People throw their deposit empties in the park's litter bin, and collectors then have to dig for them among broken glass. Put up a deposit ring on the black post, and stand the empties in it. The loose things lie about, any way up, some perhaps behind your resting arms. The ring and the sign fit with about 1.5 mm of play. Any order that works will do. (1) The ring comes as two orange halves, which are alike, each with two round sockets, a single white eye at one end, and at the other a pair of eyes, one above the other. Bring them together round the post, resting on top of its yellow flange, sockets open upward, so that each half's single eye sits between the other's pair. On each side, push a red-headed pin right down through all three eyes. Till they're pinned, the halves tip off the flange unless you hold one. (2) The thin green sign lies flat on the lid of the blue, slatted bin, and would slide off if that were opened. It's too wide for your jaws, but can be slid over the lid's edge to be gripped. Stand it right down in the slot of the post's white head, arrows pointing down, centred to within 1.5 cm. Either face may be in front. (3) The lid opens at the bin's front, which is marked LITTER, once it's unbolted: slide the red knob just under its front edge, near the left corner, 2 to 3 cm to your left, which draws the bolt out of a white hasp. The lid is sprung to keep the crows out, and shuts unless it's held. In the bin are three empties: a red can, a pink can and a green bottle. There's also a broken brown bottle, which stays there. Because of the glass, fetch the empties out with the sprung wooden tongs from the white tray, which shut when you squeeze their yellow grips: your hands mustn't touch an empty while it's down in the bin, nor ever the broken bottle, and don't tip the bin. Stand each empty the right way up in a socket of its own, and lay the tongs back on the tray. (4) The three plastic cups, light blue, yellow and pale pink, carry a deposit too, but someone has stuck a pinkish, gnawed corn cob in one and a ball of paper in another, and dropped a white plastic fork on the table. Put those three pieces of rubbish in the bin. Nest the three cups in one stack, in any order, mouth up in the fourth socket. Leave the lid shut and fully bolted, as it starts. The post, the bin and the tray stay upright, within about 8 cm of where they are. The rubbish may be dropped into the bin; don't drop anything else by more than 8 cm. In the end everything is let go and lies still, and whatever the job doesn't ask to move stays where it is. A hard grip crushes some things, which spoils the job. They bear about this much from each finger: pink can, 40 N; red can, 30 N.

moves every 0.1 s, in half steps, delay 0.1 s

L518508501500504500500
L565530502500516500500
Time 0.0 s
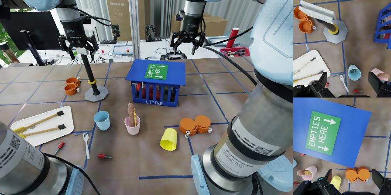C543 R542589406494600498599506509084 L428589400498600502600502495084

L635564500500532500500
L712602486498548499500
L688590484498542499500
L737614456498554499500
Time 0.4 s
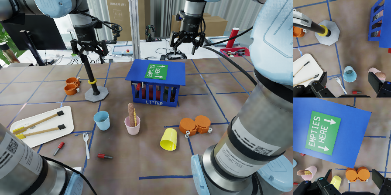C543 R542589406494600498599506509084 L441595400499600502599502484084

L680586461500540500500
L725610429500552500500
L671584440500540500500
L708606407500548500500
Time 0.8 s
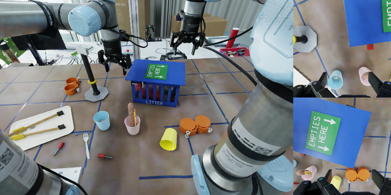C543 R542589406494600498599506509084 L466607395499600502594501465084

L720616380498554499500
L679594396498544499500
L671592387498542499500
L632574404500532500500
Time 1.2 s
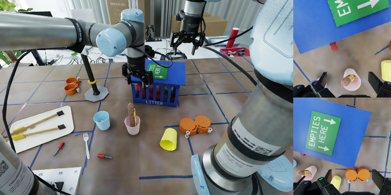C543 R542589406494600498599506509084 L490619384500600501585501447084

L592552430500524500500
L556534453500514500500
L530518475500508500500
L514510487
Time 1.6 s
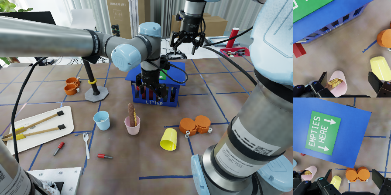C543 R542589406494600498599506509084 L503626375500600501579501438084

L506506494
L504504497
hold
hold
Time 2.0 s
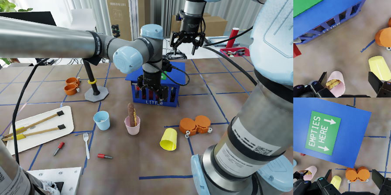C543 R542589406494600498599506509084 L504627373500600501578501437084

hold
L523506504500508500500
L588526506500532500500
L676558500499562502500
L765598481499592502500
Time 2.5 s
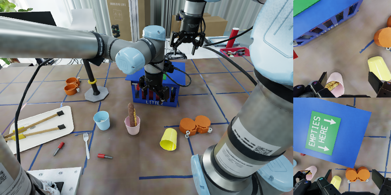C543 R542589406494600498599506509084 L508628373500600501575501434084

L732588478500580500500
L764616450498592499500
L692588456498568499500
L700602438498570499500
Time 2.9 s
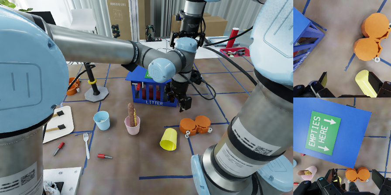C543 R542589406494600498599506509084 L537640371500600500547501412084

L668592438498560499500
L624570450500544500500
L581546465500528500500
L543524480500516500500
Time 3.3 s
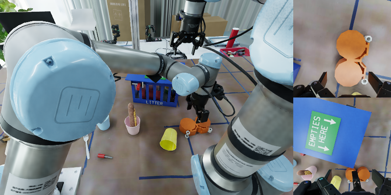C543 R542589406494600498599506509084 L557650364500600500524500403084

L521512491500508500500
L511504497
L505500498
hold
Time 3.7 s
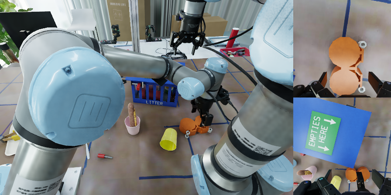C543 R542589406494600498599506509084 L561653362500600500519500402084

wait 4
L497510501
L497518501
L497520501
L499526502
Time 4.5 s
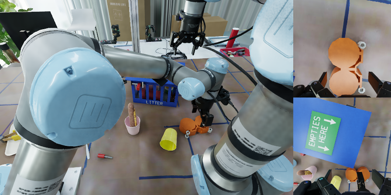C543 R542589406494600498599506509084 L561653362500600500518500402084

L499528502
L499528502
L499528502
L497528501
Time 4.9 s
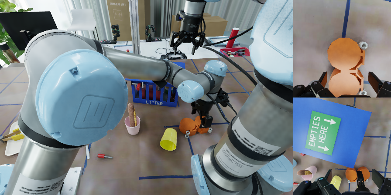C543 R542589406494600498599506509084 L561656362500600500519500402084

L497526501
L497524501
L498522499
L500520500
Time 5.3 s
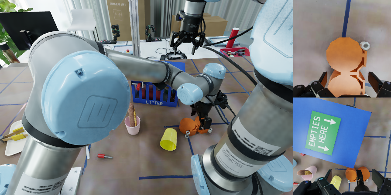C543 R542589406494600498599506509084 L561659362500600500519500402084

L500520500
L500518500
L500518500
L498516499
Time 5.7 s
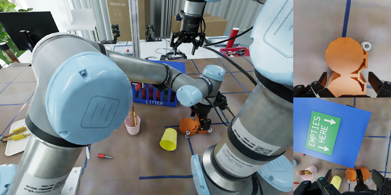C543 R542589406494600498599506509084 L561661362500600500519500402084

L498514499
L497512501
L497512501
L499512502
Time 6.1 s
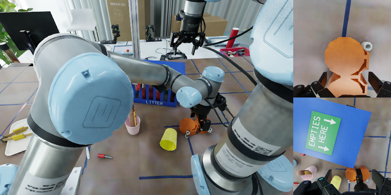C543 R542589406494600498599506509084 L561662362500600500519500402084

L499512502
L499512502
L500512500
L500512500
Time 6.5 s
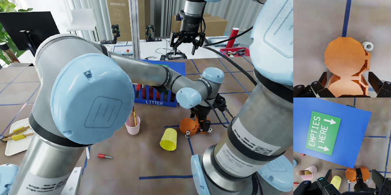C543 R542589406494600498599506509084 L561663362500600500519500402084

L498512499
L498510499
L498510499
L500508500
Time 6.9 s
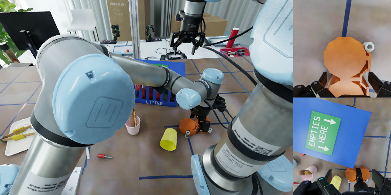C543 R542589406494600498599506509084 L561664362500600500519500402084

L500508500
L500506500500500500460
L500504500500500500460
L499504502500500500460
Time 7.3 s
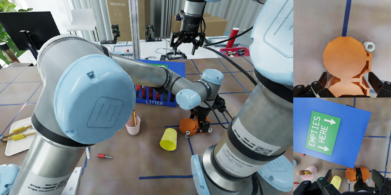C543 R542589406494600498599506509084 L561665362500600500519500402084

hold
L500502500500500500460
L498502499500500500460
L498502499500500500460
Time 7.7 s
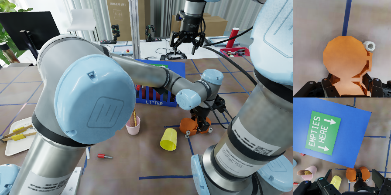C543 R542589406494600498599506509084 L561665362500600500519500402060

L498502499500500500460
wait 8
L497480501
L496458500501502498490
L479420504510510494490
L467386509518516489490
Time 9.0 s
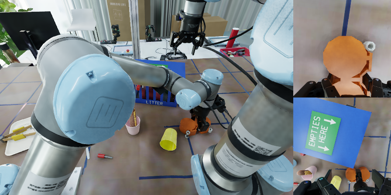C543 R542589406494600498599506509084 L561664362500600500518500402060

L448366515529526484490
L435358518536532481490
L426360523544536483490
L420366529549536486490
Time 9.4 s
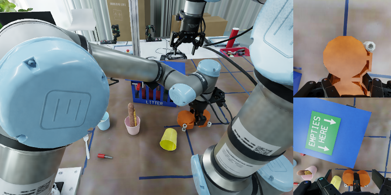C543 R542589406494600498599506509084 L556650363506599510509509401060

L420380536554534494490
L422394541556530499490
L424406547559526505490
L424416549560524508490
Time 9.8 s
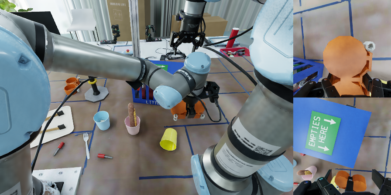C543 R542589406494600498599506509084 L546636367512595529496530405060

L428420551560522511490
L428422551561520514490
L428424551561520514490
L428424551563520515490
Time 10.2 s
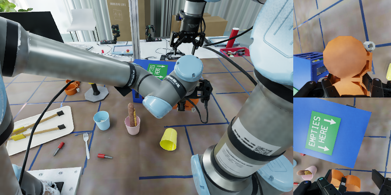C543 R542589406494600498599506509084 L537627374512585551485552416060

L429424550563520515490
L429424550563520515490
L429424550561520514490
L429424550561520514490
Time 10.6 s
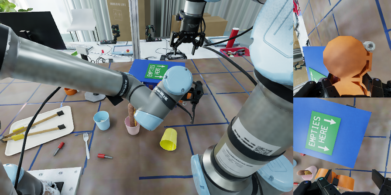C543 R542589406494600498599506509084 L529618380513570570474570434060

L428426551561518514490
L428426551561518514490
L426430550560518515490
L426428550562518516490
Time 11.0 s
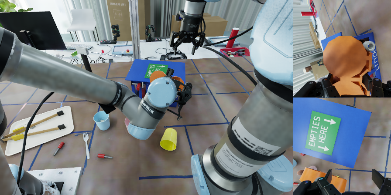C543 R542589406494600498599506509084 L521609386516551584466583456060

L427428549562518516490
L427428549562520516490
L430430548561520514490
L431430546560520515490
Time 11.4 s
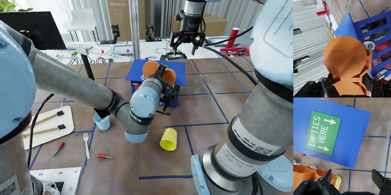C543 R542589406494600498599506509084 L512601393521530593458589481060

L439440539553516511490
L447448532544514511490
L462462522532508509490
L476476514520506505490
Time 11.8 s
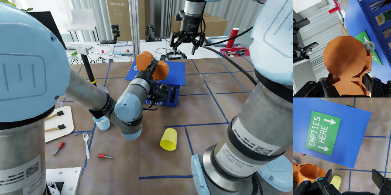C543 R542589406494600498599506509084 L505594398527510596452588504060

L487486507512502502490
L494492503
L497496501
hold
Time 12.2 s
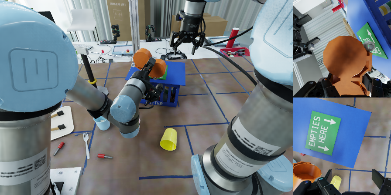C543 R542589406494600498599506509084 L503592399528504596451587511060

hold
hold
hold
R494502499496500503500
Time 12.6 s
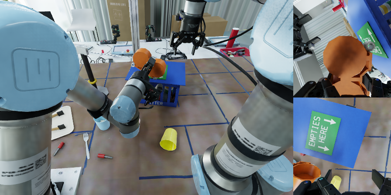C543 R542589406494600498599506509084 L503592399528503596451586512060

R478510499486498508500
R454518497471498518500
R425524495454496529500
R401524493438498541500
R380520493424502549500
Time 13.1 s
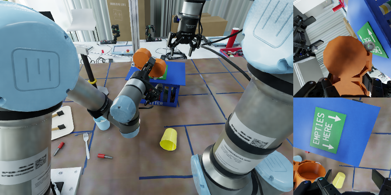C543 R537591406488598487599513509084 L503592399528503596451587512060

R368512498417506554500
R365500505414512555500
R368492515415518553500
R381486525423520548500
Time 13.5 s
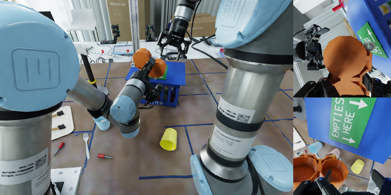C543 R522593405467584457593536499084 L503592399528503596451587511060

R399484528434522541500
R425486527449518529500
R452490521467512518500
R472494514481508510500
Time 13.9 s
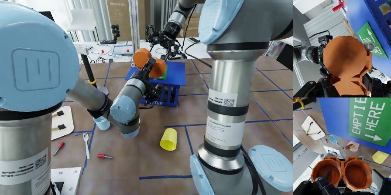C543 R509591408450562439585549480084 L503592399528503596451587511060

R486496508490504506500
R494498503496502503500
hold
hold
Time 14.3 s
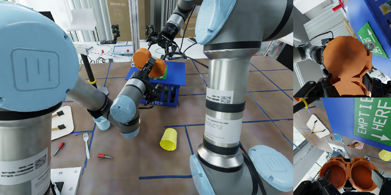C543 R507591409447556437583550475084 L503592399528503596451587512060

hold
hold
R496502491500500500460
R492502482500500500460
R492504482500500500460
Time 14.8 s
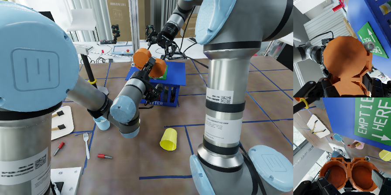C543 R507591409447556437583550475084 L503591399528503596451587512060

R490502476
R489502475500500500462
R489502475500500500478
R487502474500500500489
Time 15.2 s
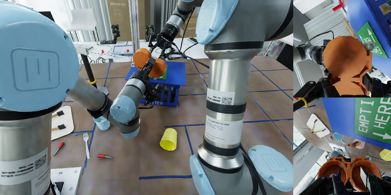C543 R506591407446556437583550474044 L503591399528503596451587512060

R489502475500500500488
R489502475
R490502476
R491502479
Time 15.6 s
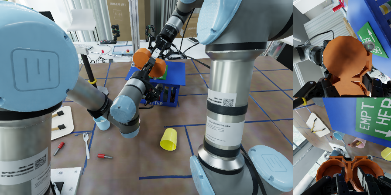C543 R504592404446556437583550474032 L503591399528503596451587512060

R491500479
R492500482
R493500484
R493500484
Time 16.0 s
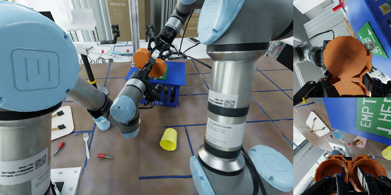C543 R503592402446556437582550474032 L503591399528503596451587512060

R494500485
R493500487
R495500488
R494500490
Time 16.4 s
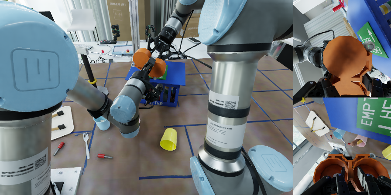C543 R503592400446556437582550474032 L503591399528503596451587512060

R496500491
R496500491
R497500489
R495500488
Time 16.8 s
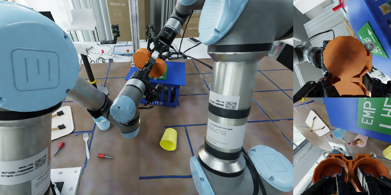C543 R502592400446556437582550474032 L503591399528503596451587512060

R495500488
R495500488
R496500491
R496500491
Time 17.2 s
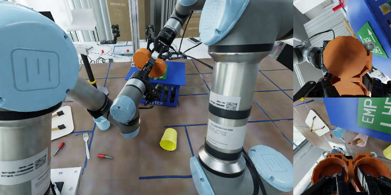C543 R502592399446556437582550474032 L503591399528503596451587512060

R496500491
R497500494
R497498494
R497498496501500498468
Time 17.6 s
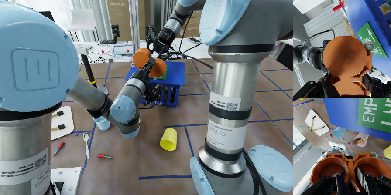C543 R502593398446556437582550474032 L503591399528503596451587512060

R497498496501500498468
R499498497500500500468
hold
R499500497500500500477
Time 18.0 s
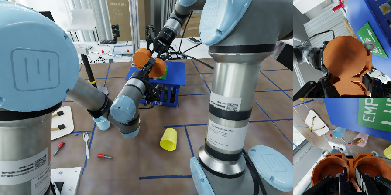C543 R501592398446556437583550474023 L503592399528503596451587512060

R499500497500500500477
R501500498500500500477
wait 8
L500500500500500500520
L500500500500500500520
L500500500500500500520
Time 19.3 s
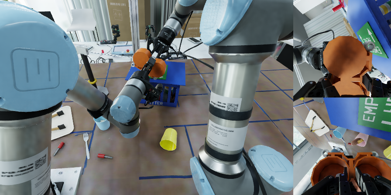C543 R501592398446556437583550474023 L503592399528503596451587511060

L500500500500500500520
L500500500500500500520
L500500500500500500505
hold
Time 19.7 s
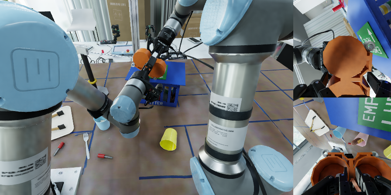C543 R501592397446556437583550474023 L503592399528503596451587512080

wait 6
L497498489
L494498478
L489498466
L487496461
L482492462497500498500
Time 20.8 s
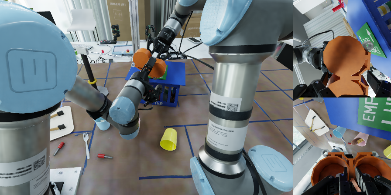C543 R502592397446556437583550474023 L502592397528504596451586511080

L476488466494500499500
L469484469492500498500
L465482472489498499500
L463480472488498498500
